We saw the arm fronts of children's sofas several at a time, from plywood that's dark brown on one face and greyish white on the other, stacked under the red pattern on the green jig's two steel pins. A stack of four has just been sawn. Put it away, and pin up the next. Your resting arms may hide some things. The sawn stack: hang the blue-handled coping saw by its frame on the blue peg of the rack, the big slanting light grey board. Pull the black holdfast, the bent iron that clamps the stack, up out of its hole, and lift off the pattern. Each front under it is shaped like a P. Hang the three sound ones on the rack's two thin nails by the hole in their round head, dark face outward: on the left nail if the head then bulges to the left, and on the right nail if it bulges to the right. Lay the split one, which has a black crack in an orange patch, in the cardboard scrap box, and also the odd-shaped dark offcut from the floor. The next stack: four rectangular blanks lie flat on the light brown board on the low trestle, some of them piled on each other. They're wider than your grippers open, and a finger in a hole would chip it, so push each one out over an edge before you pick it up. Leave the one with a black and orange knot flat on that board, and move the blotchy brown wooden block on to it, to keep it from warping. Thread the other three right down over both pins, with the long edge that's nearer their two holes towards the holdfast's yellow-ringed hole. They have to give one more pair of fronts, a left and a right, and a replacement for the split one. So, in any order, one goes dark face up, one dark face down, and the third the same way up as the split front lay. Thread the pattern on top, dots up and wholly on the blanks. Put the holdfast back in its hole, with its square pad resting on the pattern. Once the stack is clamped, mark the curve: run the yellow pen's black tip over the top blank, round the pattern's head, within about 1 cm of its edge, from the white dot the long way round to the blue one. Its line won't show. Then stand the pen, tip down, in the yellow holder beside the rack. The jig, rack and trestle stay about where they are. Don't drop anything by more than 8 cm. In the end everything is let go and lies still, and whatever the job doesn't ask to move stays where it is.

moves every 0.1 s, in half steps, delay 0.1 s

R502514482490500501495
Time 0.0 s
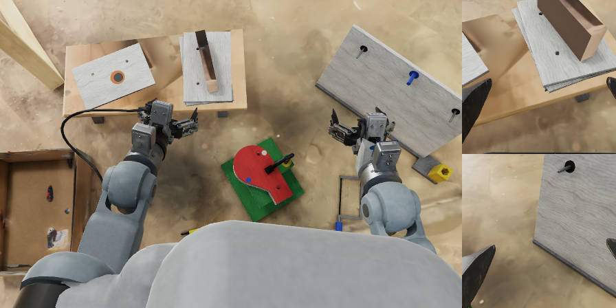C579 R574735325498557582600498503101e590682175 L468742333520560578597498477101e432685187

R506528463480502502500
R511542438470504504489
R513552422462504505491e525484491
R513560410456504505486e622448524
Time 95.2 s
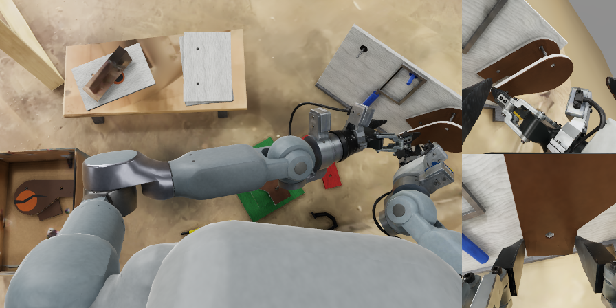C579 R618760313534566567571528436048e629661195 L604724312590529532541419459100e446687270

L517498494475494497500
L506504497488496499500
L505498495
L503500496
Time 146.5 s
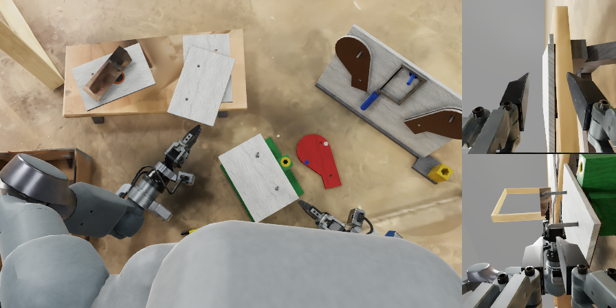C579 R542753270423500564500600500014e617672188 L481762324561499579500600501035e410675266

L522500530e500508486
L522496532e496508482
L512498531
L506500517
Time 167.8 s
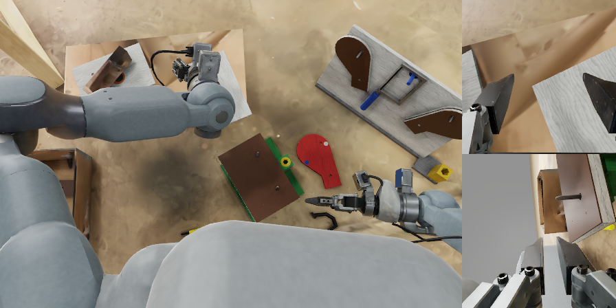C579 R546748270401510507510599500014e633660228 L475746360480564574594534496060e412652291

L500494417537556542491e480526466
L498504418536556544489e477534458
L490512419536552544493
L491520423538554544492
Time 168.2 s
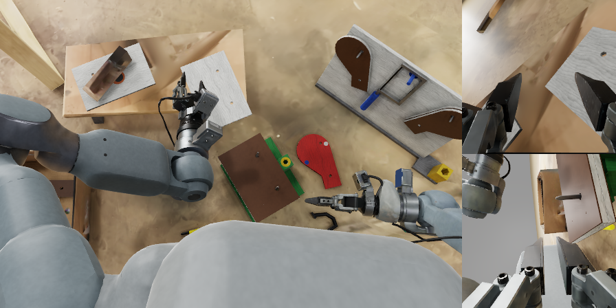C579 R546748270401510507510599500014e633660228 L476743346500534594572565476047e408657285

L487526427540554546495e478534452
L487534429540554546494e475538443
L479540430538550546500
L482534436540550546494
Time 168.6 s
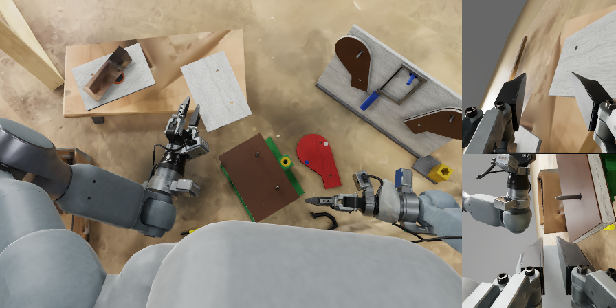C579 R546748270401510507510599500014e633660228 L476747330537507593533592480039e405663277

L489530439539552544500e488518467
L490528449535544536495e482514464
L479526462528532531500
L489516473521522522500
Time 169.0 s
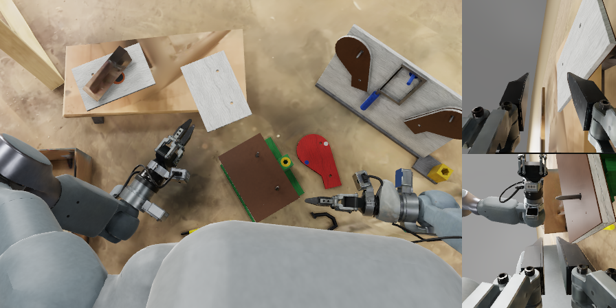C579 R546748270401510507510599500014e633660228 L475752320562499579506600496034e404665273

L494510481514516514500
L501506488507508507500e485502480
L500502496e483502478
L492500503
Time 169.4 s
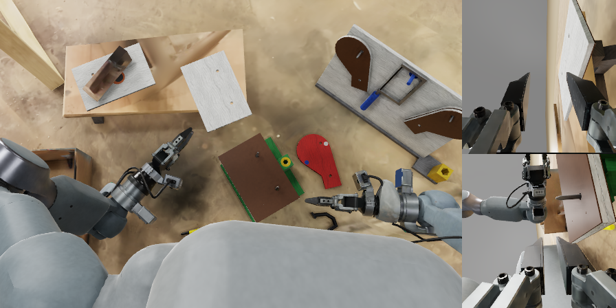C579 R546748270401510507510599500014e633660228 L475752319566499575501600501034e403665272

hold
hold
hold
L509520505
L520540514
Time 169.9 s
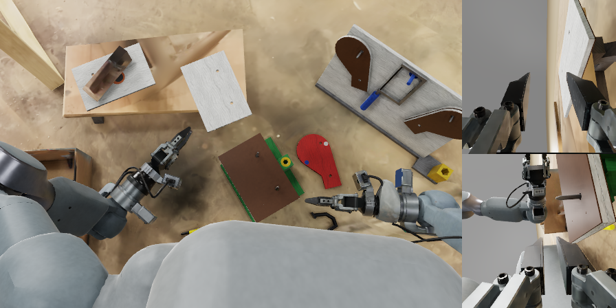C579 R546748270401510507510599500014e633660228 L475754319566499575500600501034e404667270

L528550519
L525552523500502500500e528546466
L521536524e514534466
L512520529
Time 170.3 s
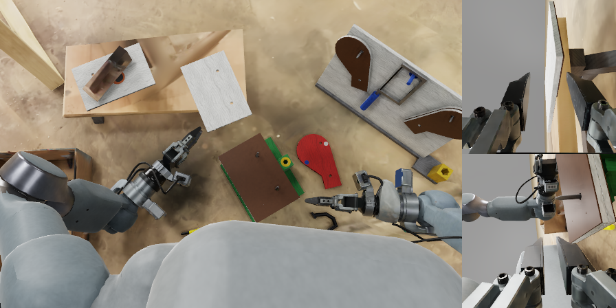C579 R546748270401510507510599500014e633660228 L481763323567499574501600500034e410674268

L521506528
L525502527
L524498529e503506492
L524496529e501506488
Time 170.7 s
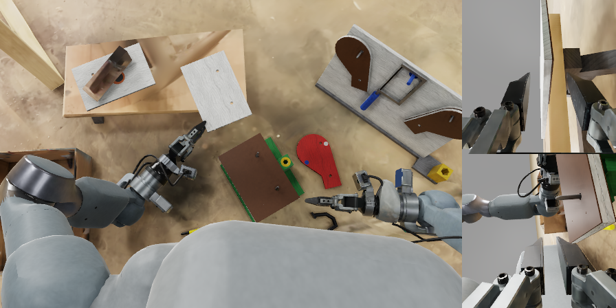C579 R546748270401510507510599500014e633660228 L486764328567499574500600501034e412676266

L508498517
L500500504
L502500498500500500465
L504500500500500500465
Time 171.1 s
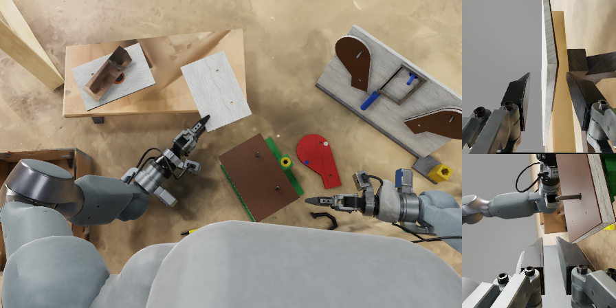C579 R546748270401510507510599500014e633660228 L486764330566499575500600501023e412677265

L504498500500500500477
L504500500500500500492
L502500500500500498492
L502500500500500500492
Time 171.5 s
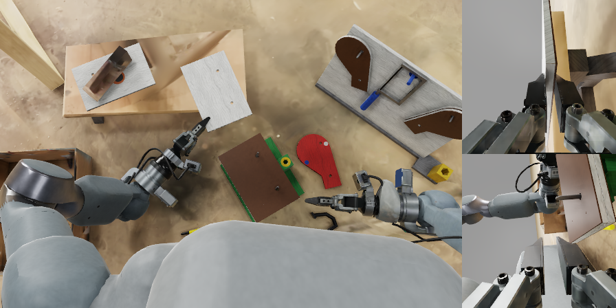C579 R546748270401510507510599500014e633660228 L487764330566499575501600501008e412677265

hold
hold
hold
hold
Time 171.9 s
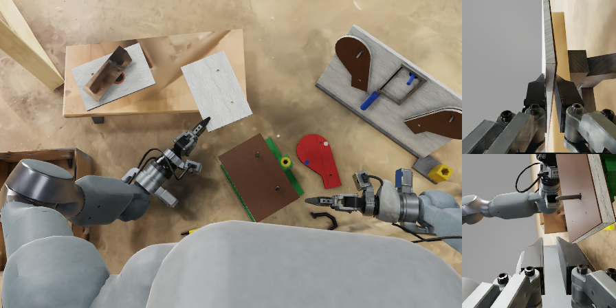C579 R546748270401511507511599501014e634658227 L487764330566499575500600501008e409675266

R498498500511498493504 L500476500
R496494498520496485500 L500452500
R490482499536494480512 L500434498489500493492
R484478498547492474510 L503430496480500486492
R477470497556490467520 L505420489465500478492e422426487
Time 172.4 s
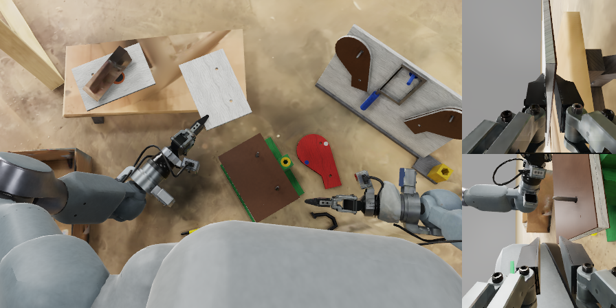C579 R546748270404525508527593525025e638651224 L486755329566504575503600493008e401666266

R473466493564488462515 L504416485452500472492e415414478
R469458492566486462522 L503402488450498468492
R467458492566486462515 L508400487450498468492
R467458492566488464522 L508400485448500468492
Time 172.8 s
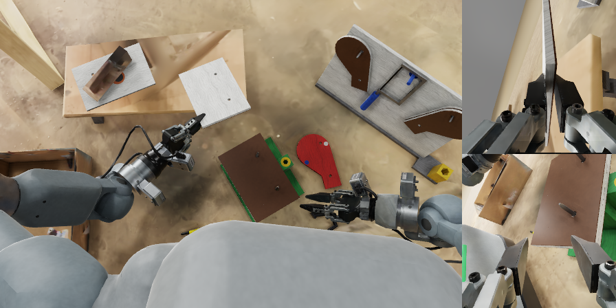C579 R544744270415550518548557567050e645636217 L485741325568519571521587456008e386648262

R468460488566488464516 L506400485448500468492
R468464484566488462522 L505404487450498468492
R468464486564488462515 L507410487450500468492
R468464486562488464521 L507424487448500470492
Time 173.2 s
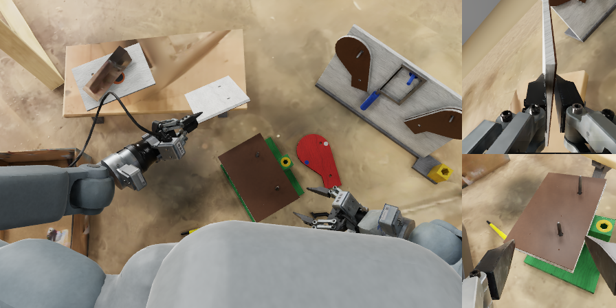C579 R540739270430560540550500587075e647628213 L485725320574532560537555425008e376631255

R474468487560490465515 L505432491448498472492
R476476485549492470517 L507442489450500472492
R476482485539492475510e492530481 L505450491450500472492
R485488492528496483509e492526483 L503464492450498472492
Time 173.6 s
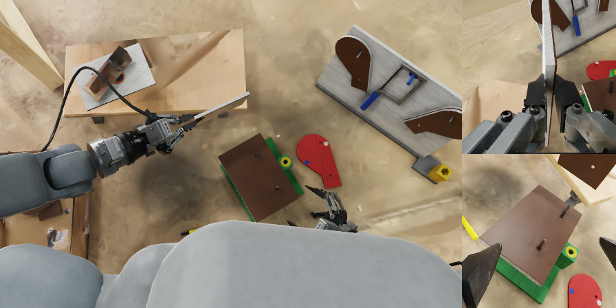C579 R537733268442555560537453580097e646630210 L487714314582537544545505411008e372621248

R491492495519498490505 L503474492450498472492
R494496499509498495500 L501486490449500474492
R496502497 L497490494449500474492
L502502496449498474492e505522509
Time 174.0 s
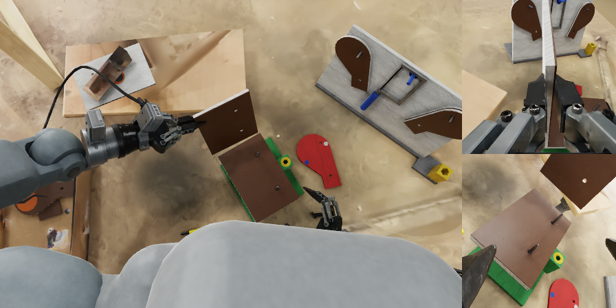C579 R536732268443553563534446577100e646632209 L488711310589534530542465416008e372621248

L503516494449498476492e508534517
L503536490445498474492
L503550492445500474492
L505570495445500474492
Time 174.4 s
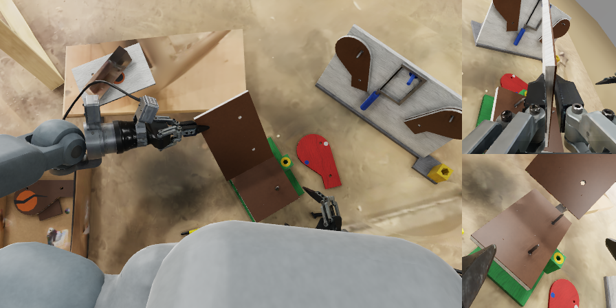C579 R536732268443553563535447577100e646632209 L490714308595525518531428438008e375629254

L505584495445498476492
L505596493445498476492
L503602494445500476492
L502600496449500480492
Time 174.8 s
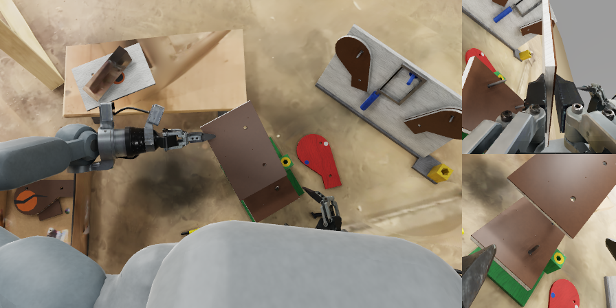C579 R536732268443553563535447577100e646632209 L494730305599510510512404474008e385646263

L500592498456498483492e565600508
L498568500468498488492e550576496
L497548504479498492492
L495524509490498497492
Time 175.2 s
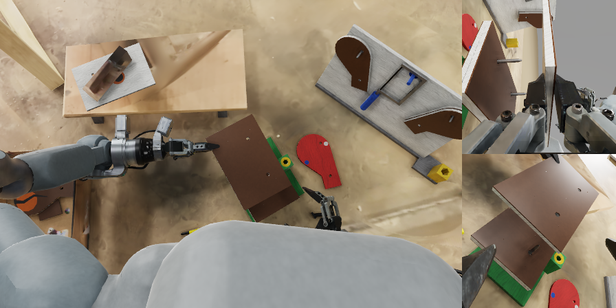C579 R536732268443553563535447577100e646632209 L495743304600501508501400498008e395661266

L497510506
hold
hold
hold
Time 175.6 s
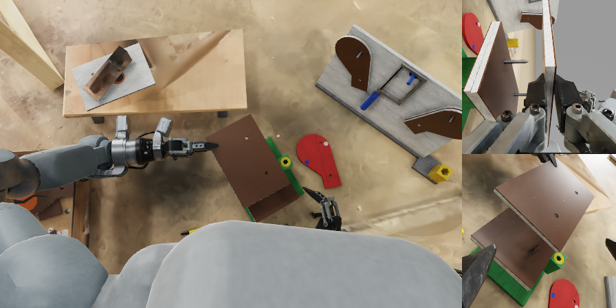C579 R536732268443553563535447577100e646632209 L494744305600501509501400500008e397663266

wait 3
L516504484
L532510466
L541512457498498498492
L538510463
L523514477
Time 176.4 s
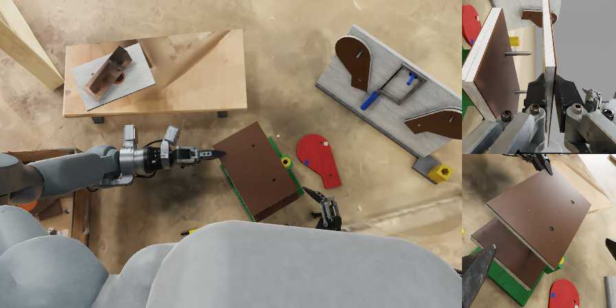C579 R536732268443553563535447577100e646632209 L501747298600501510501400501008e398666264

L511518491e510520487
L502514498e505514487
L496506500
hold
